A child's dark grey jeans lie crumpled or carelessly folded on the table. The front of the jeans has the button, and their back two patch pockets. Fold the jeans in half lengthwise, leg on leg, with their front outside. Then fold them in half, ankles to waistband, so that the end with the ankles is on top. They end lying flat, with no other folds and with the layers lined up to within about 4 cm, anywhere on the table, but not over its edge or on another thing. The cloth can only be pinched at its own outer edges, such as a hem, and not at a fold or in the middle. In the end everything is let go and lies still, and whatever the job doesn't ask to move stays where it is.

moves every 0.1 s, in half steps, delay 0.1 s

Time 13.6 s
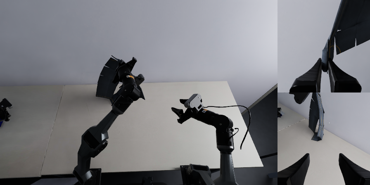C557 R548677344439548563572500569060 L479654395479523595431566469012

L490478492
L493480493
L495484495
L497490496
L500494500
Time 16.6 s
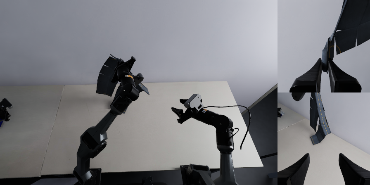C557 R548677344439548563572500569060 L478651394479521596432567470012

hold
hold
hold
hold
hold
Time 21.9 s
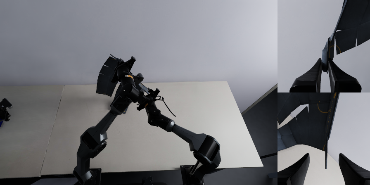C557 R511701380485543589568439541060 L478651394479521596432567470012

R507506515
R507504515
R507504517
R506506521
R507506517
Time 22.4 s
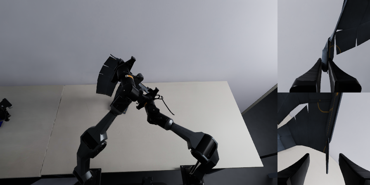C557 R510703382485543589568439541060 L478651394479521596432567470012

R508504513500502502460
R510500508500502502460
R509500506500502500460
R511500504500502500475
R511500504500502500489
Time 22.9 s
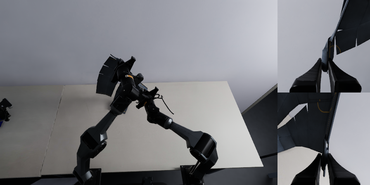C557 R510703384485543589569440541012 L478651394479521596432567470012

R509500504500502500489
R506500501500502500489
hold
hold
hold
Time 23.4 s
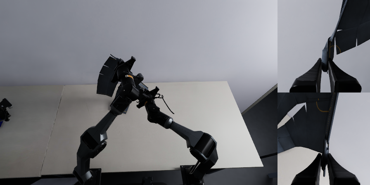C557 R511703384485543589569440540012 L478651394479521596432567470012

hold
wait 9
R505494503501500496490 L500500502502500498490
R512490508503498493490 L501500506503500495490
R530474519503498485490 L503500514506502487490
R546462530506498479490 L504500522508504480490
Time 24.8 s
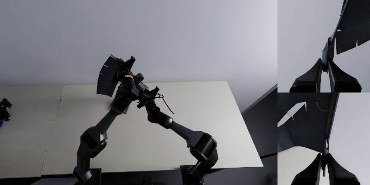C557 R512703385486543589566437540012 L478650394480520596434569472012

R563444541507496472490 L505498528511504473490
R570432546509496470490 L508500533513506469490
R568422548510494468490 L511502535512506465490
R564418549512492467490 L511502535512506465490
R558414548513492469490 L510500533512506465490
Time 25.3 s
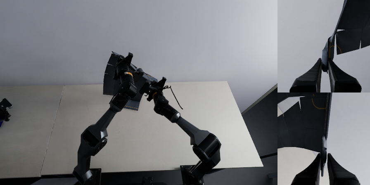C557 R525692393494540591551422538012 L479650400485515598447582479012

R554408549513492471490 L508498531512506465490
R546404550513490471490 L508498531512508465490
R541408553513490469490 L508498531511508463490
R535414555512492467490 L508500533511508463490
R531418555512492467490 L508500533511506463490
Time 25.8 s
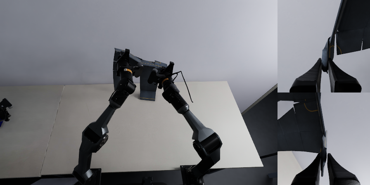C557 R537672403497531595530410531012 L480650407491509599467594489012

R525416556514492467490 L509500535511506463490
R521414557514492467490 L511500535511508461490
R513424550515492469490 L508500531510508466490
R508434543513492473490 L507502527508508468490
R502456532508492480490 L506502519506506477490
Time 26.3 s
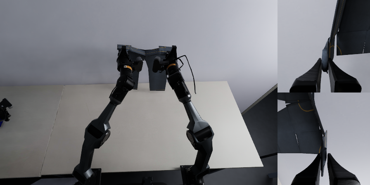C557 R542652415498520598505402520012 L481649415496501600491600499012

R500472524506494487490 L505502513505504483490
R499488514503496493490 L505502507502502489490
R498496509 L503500504500502492490
R497500507 L500500500
R497498507
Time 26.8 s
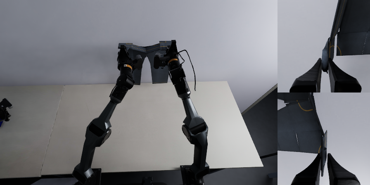C557 R542649418498518598498402518012 L482649417497499600498600501012

R497498507
R497498505
hold
hold
hold
